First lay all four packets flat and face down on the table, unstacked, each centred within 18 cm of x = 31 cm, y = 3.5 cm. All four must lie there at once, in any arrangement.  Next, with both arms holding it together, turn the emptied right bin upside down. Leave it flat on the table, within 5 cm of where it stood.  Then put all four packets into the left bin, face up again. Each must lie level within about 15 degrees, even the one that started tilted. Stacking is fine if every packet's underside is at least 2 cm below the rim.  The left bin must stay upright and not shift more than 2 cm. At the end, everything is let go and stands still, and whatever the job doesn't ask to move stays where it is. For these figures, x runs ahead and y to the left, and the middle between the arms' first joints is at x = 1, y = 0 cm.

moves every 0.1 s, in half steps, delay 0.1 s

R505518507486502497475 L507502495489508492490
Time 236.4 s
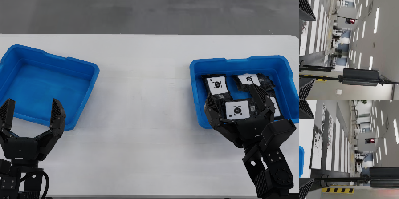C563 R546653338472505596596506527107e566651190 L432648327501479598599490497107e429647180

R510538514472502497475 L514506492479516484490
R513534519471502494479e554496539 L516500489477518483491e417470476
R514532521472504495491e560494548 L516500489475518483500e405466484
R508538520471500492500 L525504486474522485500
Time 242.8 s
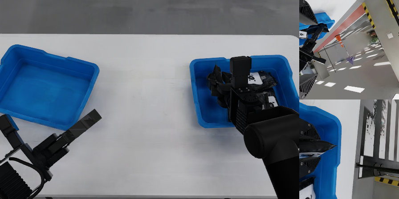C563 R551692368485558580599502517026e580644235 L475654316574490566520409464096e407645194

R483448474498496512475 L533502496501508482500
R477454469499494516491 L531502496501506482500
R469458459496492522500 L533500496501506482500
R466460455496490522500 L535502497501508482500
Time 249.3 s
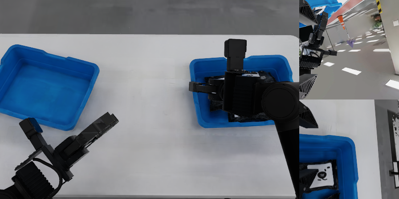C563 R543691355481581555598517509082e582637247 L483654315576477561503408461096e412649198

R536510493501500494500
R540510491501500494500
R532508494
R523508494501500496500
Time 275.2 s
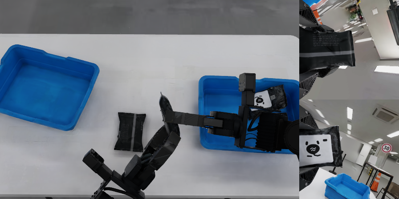C563 R506652313401494510498591542071e591639233 L517656309561461570510417446076e424654205

R497502495 L500502502498500500460
R497502495 L500502502498500500460
R497502495 L500504502500500500460
R497502495 L498504500
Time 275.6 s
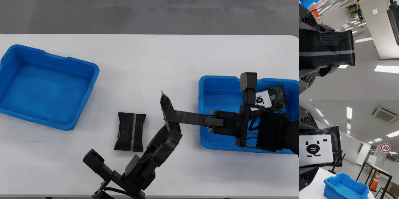C563 R506652313401494510498591542071e591639233 L517656309561462570509416446075e424654205

R497502495 L498502500
R497500495
R497500495
R497500495
R497500495
R496500497
R496500497
R497500495
R497500495
R496500497
R496500497
R496500497
R496500497500498500516
R496500497500498500516
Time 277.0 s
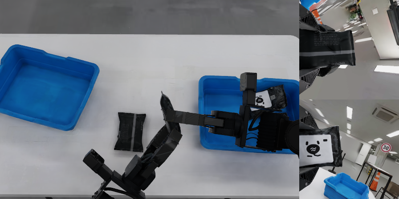C563 R506653313401494509498591542071e591639233 L517656309561462570509416446075e424654205

R497500495500500502514
R500502500500502500506
R504504503
R503500505
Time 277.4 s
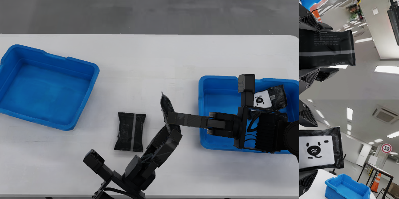C563 R505653312401493509497591541086e592639233 L517656309561462570510416446075e422653205

R503500505
R503500505
R531502510499504494500 L478506490497500506490
R560504516500506490500 L457514480496500511490
R546502513502504492500 L468514484497500507490
R540514506499510482500 L487518485493498517490
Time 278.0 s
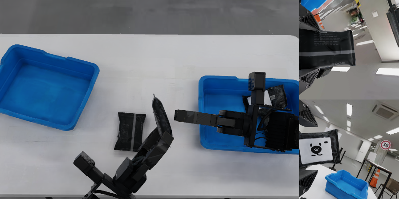C563 R513653315401498512503591542086e595637231 L511658307562466571514416447075e416651202

R549526499497516471500 L491526482488498528490
R564526498498518467500 L489532473488500532490
R560528495499518465500 L491532472488500532490
R560528497499516465500 L491530472486498532490
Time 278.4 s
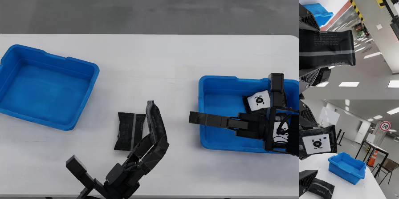C563 R524659315405521524529588538086e600635225 L508665304565487575535418455075e408647200

R560526497498516467500 L491530472486498532490
R562526498498516467500 L493530472486500532490
R560528495499516465500 L491532474486500532490
R562528498497516465500e532472473 L491530474488500532490
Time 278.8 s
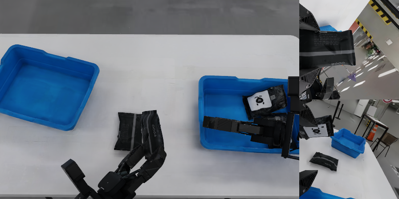C563 R537666315417545534555577531086e605632219 L505672300564511576555424465075e400643199

R560526497496514467500e533468478 L491530474488500532490
R564532498497514463500 L493530474486500532490
R560530497497514465500 L491530474486500532490
R561528499497512465500 L490526476488500532490
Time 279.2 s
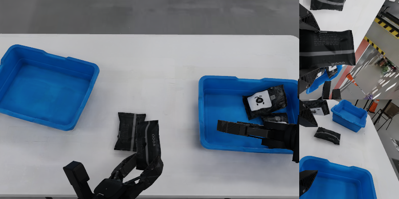C563 R550672315436565541576561522086e610627216 L501679295557534575573437473075e396640200

R563528500497512465500e523472494 L490526478488500532490
R561528501497510465500e523470498 L492526478486500532490
R562534498495510464500 L492526478486500532490e513510509
R559532499495510464500 L494524480488500530490e521516508
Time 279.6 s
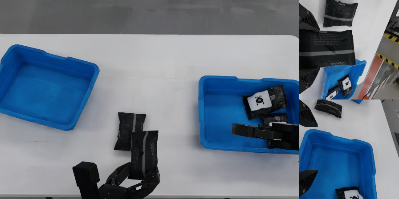C563 R564679316460580544591539513086e613623216 L498686290545555570587455480075e396641203

R559530501495510464500 L491524482488498530490
R558530503495508464500 L489524482486498532490
R560530503495508464500 L494524480486500530490
R536518503498504479500 L502510492493502515490
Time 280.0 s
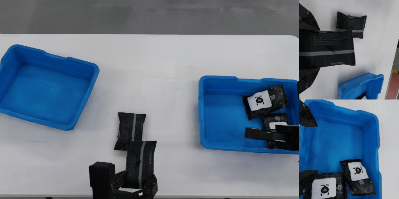C563 R578685317486589543599513505086e614621218 L494692286528571565596475485075e400644205

R530516502497504481500 L502512490493500515490
R542520502494506477500 L492520486492498521490
R536520503494504478500 L501518486492500519490
R518512503498502489500 L500510492494502511490
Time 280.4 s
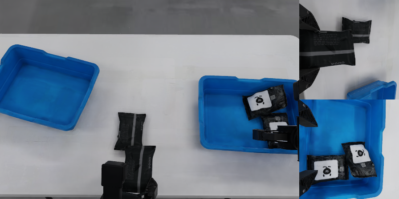C563 R585688317501592540600498501086e613621221 L493696284518577561598487487075e405647208

R514510501500502492500 L503508494495502507490
R520512500498504489500 L497510495496500511490
R518514499496504489500 L499510494496500509490e528512493
R514510501498502491500e502494511 L502508492497500507490e525510488
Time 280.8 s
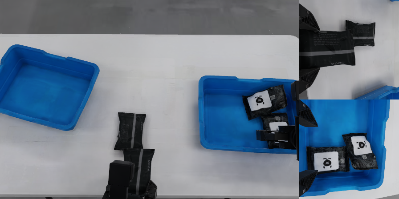C563 R589690317509592539600491499086e613621223 L492697283514580558599493486075e408649209

R510508502498500491500e502492509 L497508493497498507490
R514508501498502491500 L499508496497500507490
R514508501500502492500 L499506496497500506490
R512508500499502494500 L501506496497500506490
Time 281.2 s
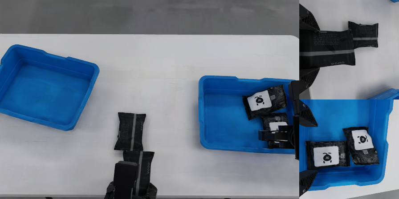C563 R592691318515591538599485498086e613621224 L491698283509582557599497488075e412650208

R506506499 L501504496e525508484
Le519506483
L503502496
hold
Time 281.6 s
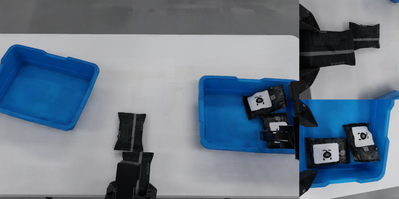C563 R593692318516591538599484497086e612621224 L491699282508583556599499488075e414651207

L504500499
L502500498
hold
hold
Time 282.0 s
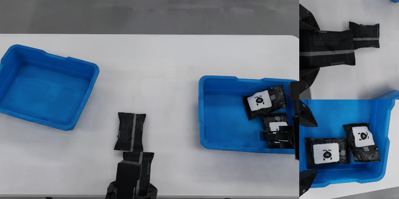C563 R593692318516591538599484498086e612622226 L491699282508583556599499487075e414651207

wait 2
R502508502496496489500 L502506498
R505518507492492480500 L502510498
R503534517494492487500 L502512498500498500490
R510546524499496494500 L502512498502496500490e516504479
R512554521 L505514497e519504475
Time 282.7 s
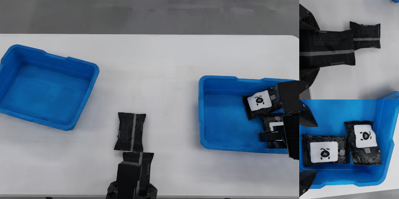C563 R595699321524590536596474503086e609624230 L491701283507582557599499489075e415651205

R511552518 L503516494
R506530511e498498512 L500510500
R504526509 L500508500502498500490
R508530512500500502500 L502508500e511502484
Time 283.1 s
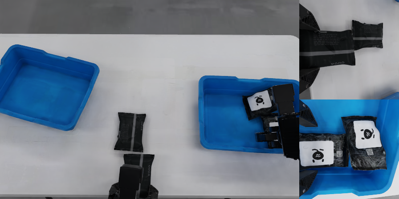C563 R597707324523591536596474503086e607625232 L492703283506581558599500490075e417652202

R507524507 L503508494e514502482
R497510504499500514500 L500512498498496500490
R491510496497500524500 L500516502
R499506494499502518500 L502520500
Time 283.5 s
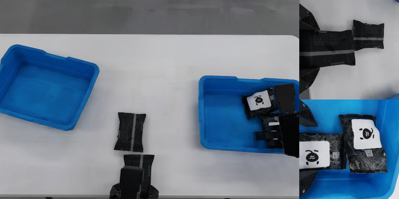C563 R596710325514593535599484504086e608624233 L492706282506582557600499491075e419652200

R501502496500502510500 L500518498
R500502498500502510500 L503516496
R498502498500502510500 L500516498
R500502498498500508500 L500516498
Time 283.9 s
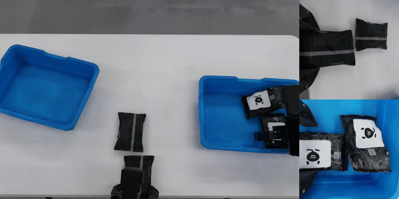C563 R595711324507593535600491503086e609622232 L492709282506582557600499491075e419652200

R498502498498500508500 L498514498
L498510498
R504498499 L498504498
R504498499
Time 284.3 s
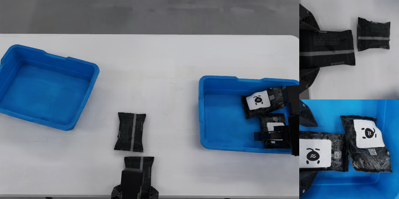C563 R594711324504594534600495503086e610622232 L492711282506582557600499491075e419652200

R504498499
hold
hold
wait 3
R500500502500500500460 L500500500502500500523
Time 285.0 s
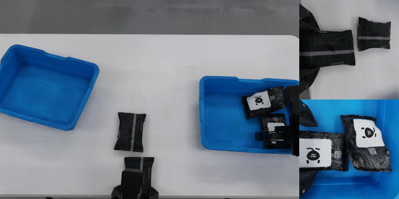C563 R595711324504594534600495503086e610622231 L492711282506582557600499491075e419652200

R500500502500500500460 L500500500502500500523
R498500500500500500460 L502502498500500498519
R498502498500500500460 L502500500500500498508
R498502500500500500460
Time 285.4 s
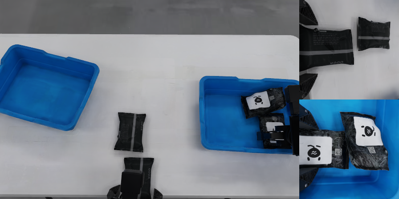C563 R595711324504594534600495503074e610622231 L492711282506581558600499491096e419652200

R498502500500500502460
hold
hold
hold
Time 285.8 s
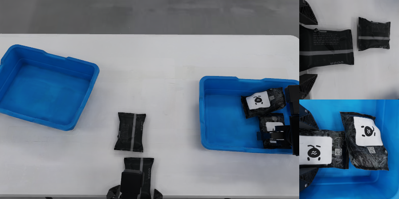C563 R595711324504594534600495503074e611621231 L492711282506581558600499491096e417651199

hold
R495468493500496508490 L501470496504502489500
R492436488503492517490 L502440490506504477500
R489422496506490522490 L501436504508504469500
R480428500506490523490 L506446522511502465500
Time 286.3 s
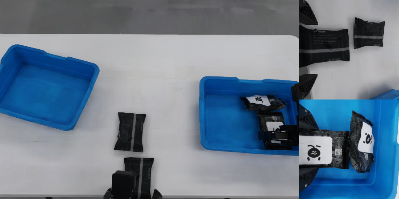C563 R592702322491593535599507508074e614617229 L494702281520577561598484488096e411648198

R458438504503488525490 L505452536511502465500
R446444508505486527490 L507456538511504465500
R437450512505486527490 L504458542512502468500
R441456511505486525490 L503464537510502469500
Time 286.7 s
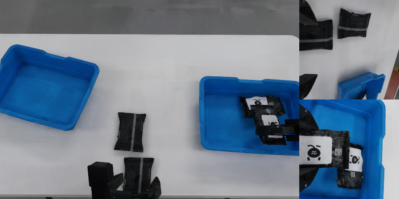C563 R580691322469588535595527518074e617612228 L497691289540563566590460483096e403644196

R457468510504490519490 L501478525506502479500
R458472508504492519490 L499478528506502479500
R446466508504490523490 L508470532508504471500
R458472506503492519490 L499478528506500479500
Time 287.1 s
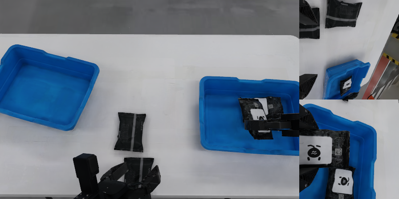C563 R569685323451581534587542526074e617612228 L499684295554550568580444478096e400642196

R456472506504490519490 L501480527506500479500
R444468506505488525490 L508470532508504471500
R455474504504492519490 L501478529506502479500
R456474504503492519490 L500474533506500479500
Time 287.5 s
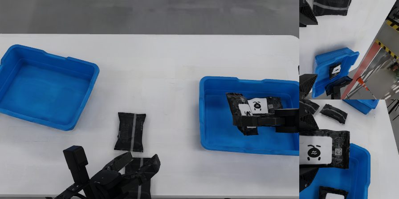C563 R559679324438571532578554532074e616613230 L500679300563537569569433473096e399642197

R443466501503488525490 L509466536508502471500
R456476504504492519490 L504474531508500479500
R457476502504492519490 L502474531506500479500
R445470500503490525490 L507464536508504471500
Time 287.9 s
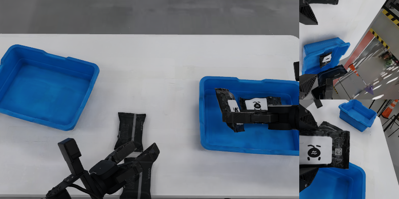C563 R549673324424559528565565539074e614615231 L502673305570521569555422468096e401644198

R455476502503492519490e484522507 L504474533506502477500
R457476500504492521490e482524507 L504474533506500477500e527516509
R445464500505490527490 L509464536510502471500
R457478500503494519490 L504474533506500479500
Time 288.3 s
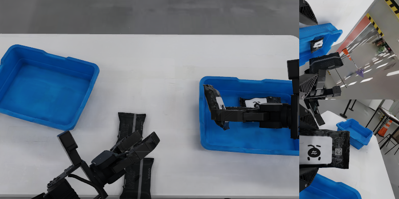C563 R538667323413544523550574545074e611619232 L504666311574502567537415462096e405646201

R455476500504494519490 L504474533506502477500
R444468495505490527490 L507464536510504469500
R456480494502492521490 L504474533506500479500
R456480496503492519490 L506472534506502479500
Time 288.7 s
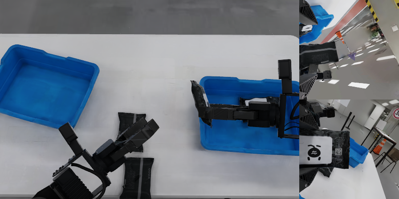C563 R528663321406530519535580549074e608623234 L505660317574487566522412457096e411650206

R446468496505490525490 L509462536508504469500
R454478495502492521490 L507474530506502477500
R462484497501496516490 L510480524505502483500
R462482497503496517490 L514478523503502482500
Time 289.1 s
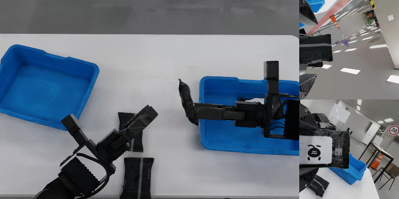C563 R519658321402515514520583552074e604627236 L506654323572471563506412452096e417652211

R461484492503494515490 L516478523503502482500
R472492495502496511490 L511484516503502486500
R478494498501498506490 L514490511502502492500
R480498498 L519492508
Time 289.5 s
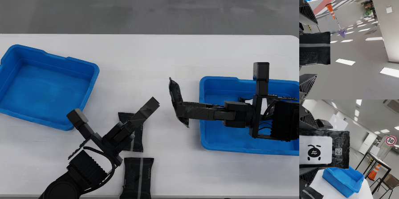C563 R513655319401506511511584553074e601630237 L508651326569463562497413450096e421653215

R482500499 L519494506e503500519
R482498497502498502490 L517496505e498498520
R482498497 L515498505500500498500
R484500497 L515496505
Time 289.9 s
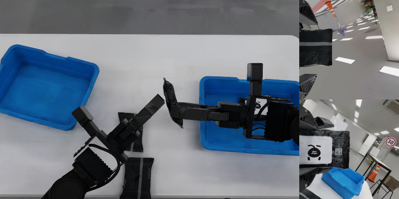C563 R509655319401505511510584553074e599631237 L511650327569462561496413450096e422653217

R484498497502500502490 L515494505
R488498498 L511496504
R494498499 L506498503e493498513
Le491498513
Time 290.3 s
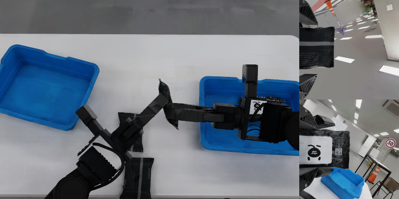C563 R507656318401504511509584554074e598632237 L513649328568461561495414450096e423653218

hold
hold
hold
hold
L502500500500502498460
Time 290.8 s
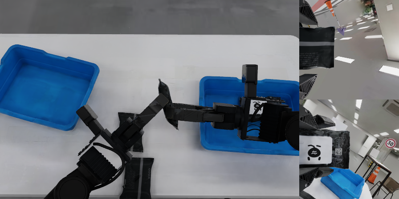C563 R507655318401504511509584554074e598632237 L513649328569461561496414450096e422653219

L502502500500502498460
L502500500500500500460
L502498498500500500460
L502498498500500500460
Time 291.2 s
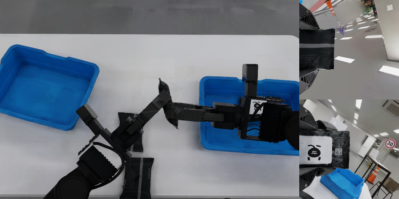C563 R507655318401504511509584554074e598632237 L513649328569461561495414450077e422653220

L502500498500500500460
hold
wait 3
R500502500500500500514
R500502500500500500513
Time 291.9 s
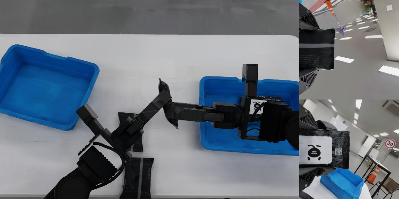C563 R507655318401504511509584554074e598632237 L513649328569461561496413450077e422653220

R500502500500500500511
R500498500500500500505 L495500503
L493500503
L493500503
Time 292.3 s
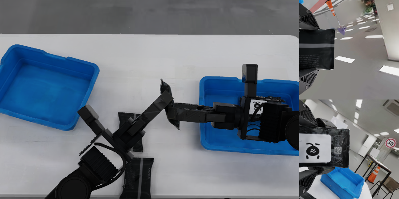C563 R507656318401505511510584554086e598632237 L514649328569461561495413450077e422653219

L495500503
hold
R529500506503498496500 L479510492499500504490
R559500513505496493500 L462518485498500510490
